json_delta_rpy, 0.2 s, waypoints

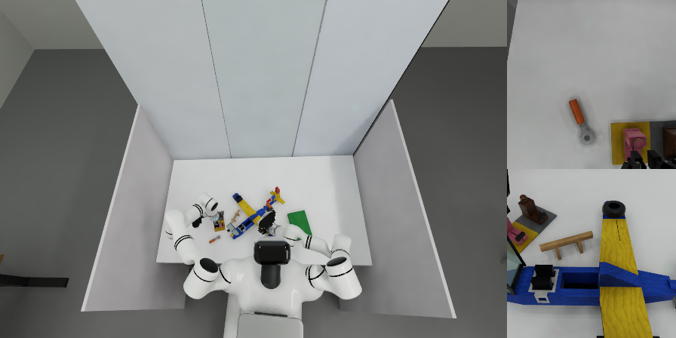R 305 10 68, 37 33 -87, 66 -75 0, 48. L 324 270 70, 0 0 -100, 98 19 0, 12. Camera -90 41 1522, 46 2 -89, 0 -100 -2

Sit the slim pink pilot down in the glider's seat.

{"right": {"position": {"x": -0.1, "y": 0.0, "z": -0.1}, "grip": 0.06}, "left": {"position": {"x": 0.2, "y": 3.3, "z": -4.8}, "grip": 0.33}}
